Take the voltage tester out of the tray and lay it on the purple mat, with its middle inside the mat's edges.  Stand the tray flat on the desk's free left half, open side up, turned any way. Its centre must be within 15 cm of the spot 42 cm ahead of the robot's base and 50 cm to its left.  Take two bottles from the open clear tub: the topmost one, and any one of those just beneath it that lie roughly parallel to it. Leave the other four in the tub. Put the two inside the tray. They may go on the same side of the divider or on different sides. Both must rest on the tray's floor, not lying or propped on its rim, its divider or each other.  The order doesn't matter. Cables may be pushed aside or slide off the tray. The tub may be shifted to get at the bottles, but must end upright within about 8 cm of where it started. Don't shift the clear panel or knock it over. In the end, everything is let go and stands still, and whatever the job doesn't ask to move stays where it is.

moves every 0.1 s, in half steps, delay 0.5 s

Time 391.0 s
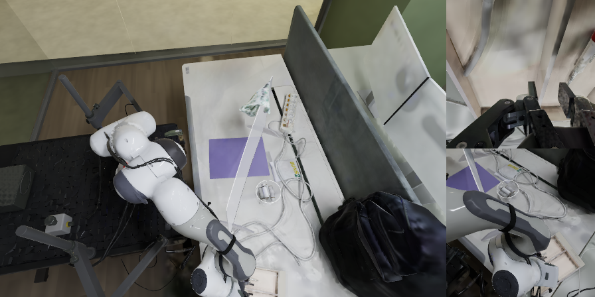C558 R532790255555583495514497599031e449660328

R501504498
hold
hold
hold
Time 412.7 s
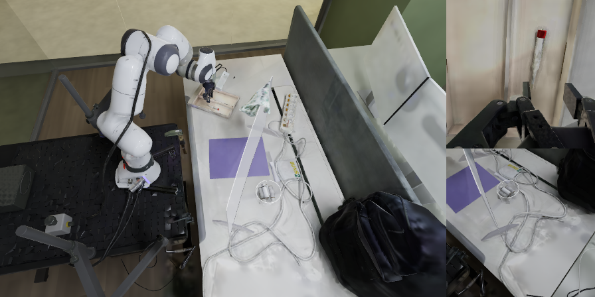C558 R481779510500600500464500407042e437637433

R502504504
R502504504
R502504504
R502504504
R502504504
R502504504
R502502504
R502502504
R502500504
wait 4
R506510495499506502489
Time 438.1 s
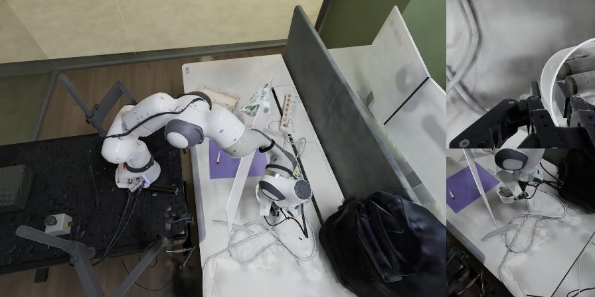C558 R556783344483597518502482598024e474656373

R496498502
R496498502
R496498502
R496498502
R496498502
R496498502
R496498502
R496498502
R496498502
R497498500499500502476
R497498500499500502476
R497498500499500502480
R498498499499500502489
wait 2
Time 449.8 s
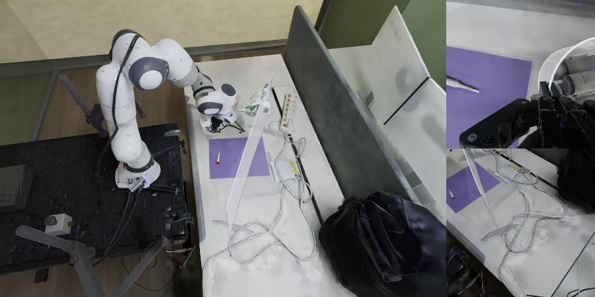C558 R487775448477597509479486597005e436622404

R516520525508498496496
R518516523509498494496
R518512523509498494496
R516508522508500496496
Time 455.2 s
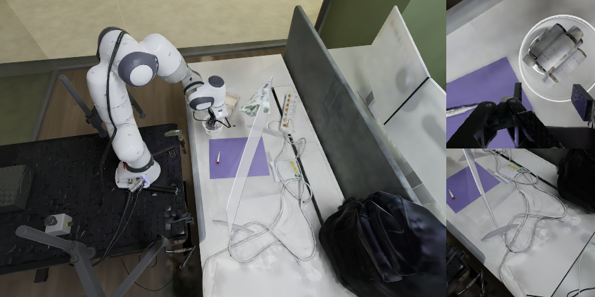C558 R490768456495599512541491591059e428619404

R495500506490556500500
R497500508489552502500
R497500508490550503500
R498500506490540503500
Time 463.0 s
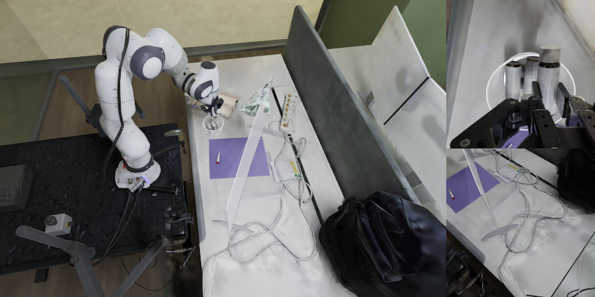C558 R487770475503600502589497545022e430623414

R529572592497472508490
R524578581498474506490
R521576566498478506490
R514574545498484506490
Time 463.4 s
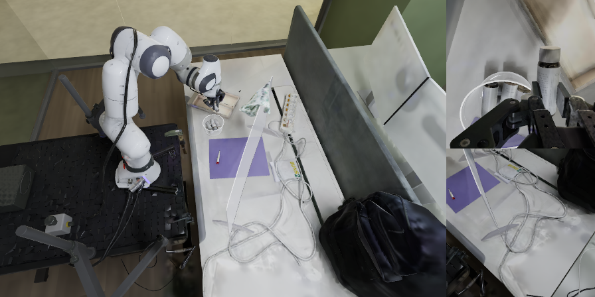C558 R490772488503600501584497555022e434627420

R509568532498488506490
R507562520498490506490
R505554516499492504490
R505542514500494503490
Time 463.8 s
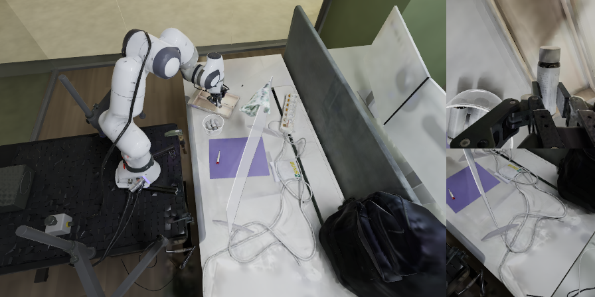C558 R493778499503600501577497564022e440635428

R505538514500494503490
R504536511500494503490
R504538511
R504540511
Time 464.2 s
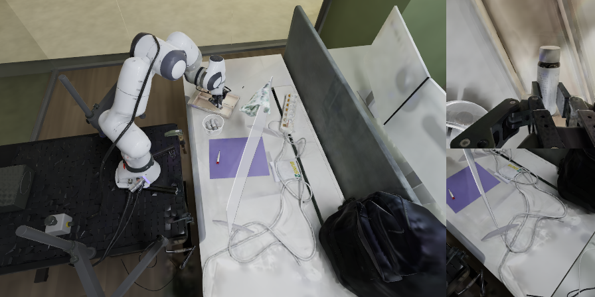C558 R494786503501600500575499567022e444641432

R506542509
R506536509
R504530508
R505524506
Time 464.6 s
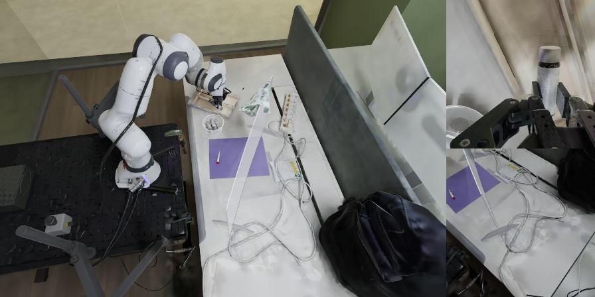C558 R494788503501600500574500567022e445643434

R505522506
R505520506
R505520506
R505520506
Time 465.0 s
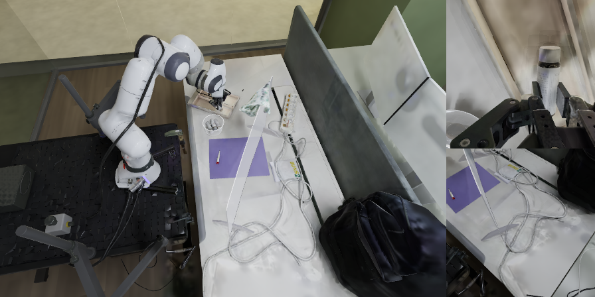C558 R494791503501600500574500567022e446645435

R504516505
R503510502
hold
hold
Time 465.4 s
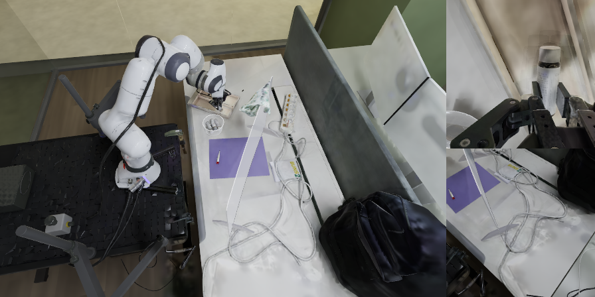C558 R495792504501600500574500568022e446645435

R498496499
R498496499
R497496498
R497496498
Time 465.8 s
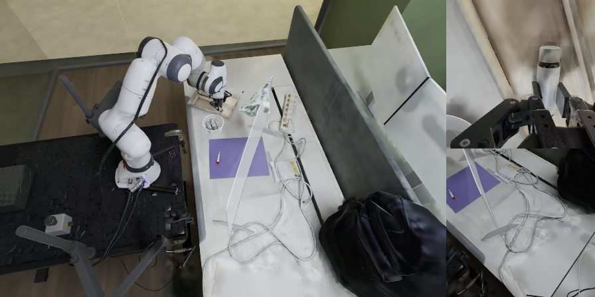C558 R495794504500600500572500569022e447647436

R497496498
R497496498
R497496498
R497496498
R497496498
R497496498
R497496498
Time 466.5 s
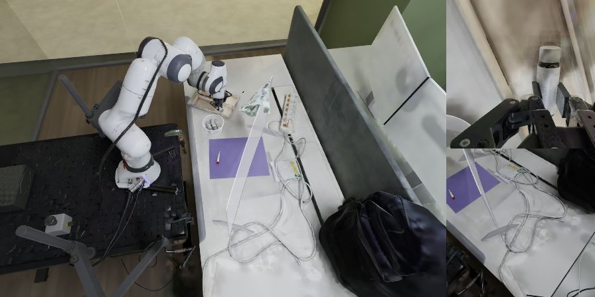C558 R495794504500600500572500569022e447647436

R497496498
R497496498
R497498498
R497498498
R497498498
R497500498
R497498498500500500514
R498498499500500500514
R498498499500500500514
R500498500500500500506
R500484500
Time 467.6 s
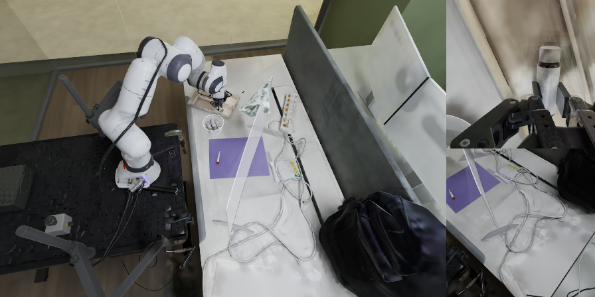C558 R495794504500600500573500569022e447647436

R500470500
R498444499
R497424498
R492414487499502502500
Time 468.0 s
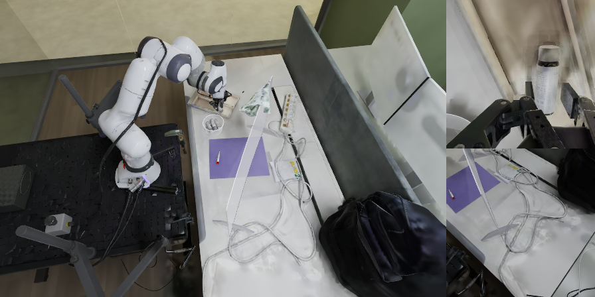C558 R495793504500600500573500569037e447647436

R489412474499506502500
R484406445500512500500
R477402420500516500500
R472396397501522498522
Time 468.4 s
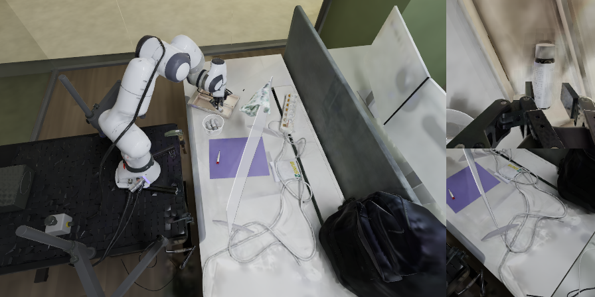C558 R496789505501600500573499569037e446644434

R468392383500524497522
R468408383500526497519
R468426386500528497510
R473446402500526497500
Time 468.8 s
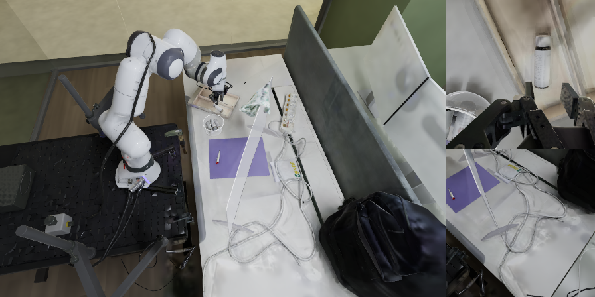C558 R495777502500600501575499567037e441636428

R478478406498526499500
R483500410500526500500
R489512424501524498500
R497524440502522497500
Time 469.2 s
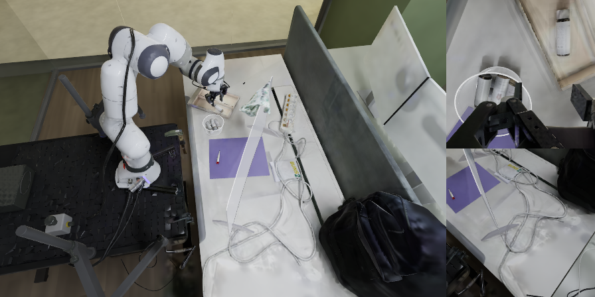C558 R492763487501600501580499559058e432625416

R502528457502520497500
R506530469502516497500
R510526480502514497500
R512524487502514497500
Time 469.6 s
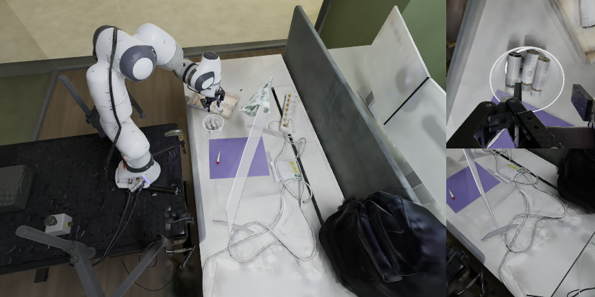C558 R487760472500600500586501551059e425619408

R516518495502512497500
R517518500502510497500
R518520503502510494500
R519522504501510496500
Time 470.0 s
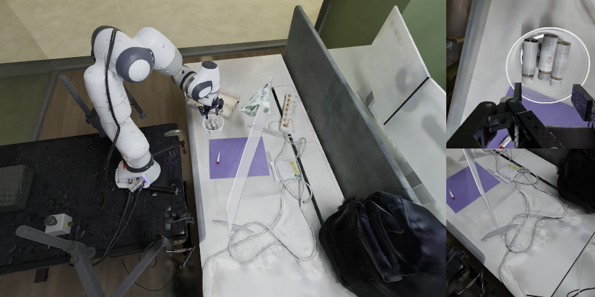C558 R485764463499600499589502545059e424618406

R520524503501508496500
R520524503501508496500
R521518506501508496500
R521514508501506496500
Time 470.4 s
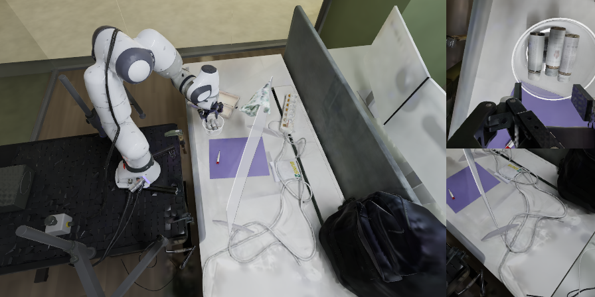C558 R485767460498600499590502543059e424619406

R522508511502506497500
R523506512504506495500
R523506512504506495500
R522506514501504496500
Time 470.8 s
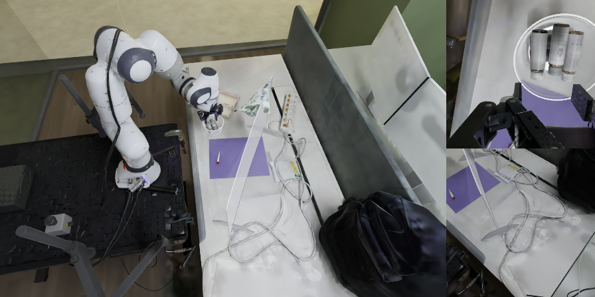C558 R484769458498600499591502541059e425619406

R517506510
R514504511
R513502510
R508502506
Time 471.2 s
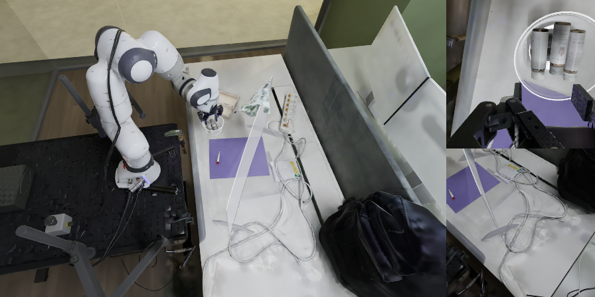C558 R484770458498600500591502540059e426619407

R505500504
hold
hold
R496498499
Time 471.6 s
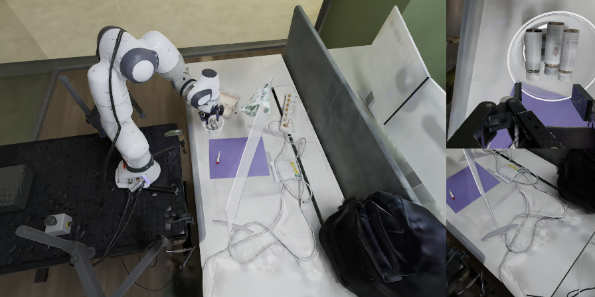C558 R486770459500600500592500539059e427620407

R497498498
R497498498
R497498498
R497498498
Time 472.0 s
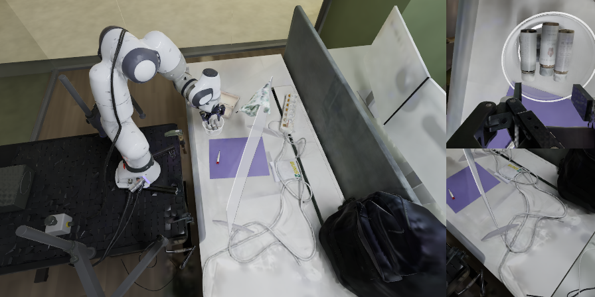C558 R487771460500600500592500539059e428620408

R497498498
R497498498
R497498498
R497498498
R497498498
R497498498
R497498498
R489506504500500500467
R482514511500500500467
R470534523502500501471
R464552531503500500481
R473550530503500500490
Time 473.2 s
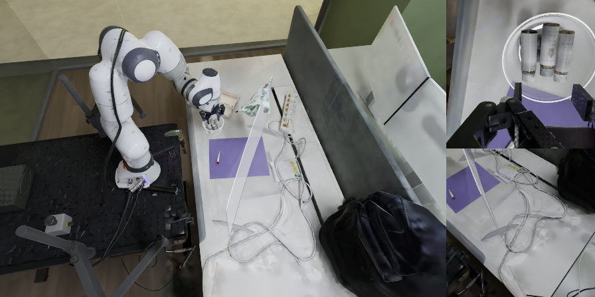C558 R487771460500600500592500539059e428620408

R478558526
R486558522
R492556521
R494548521
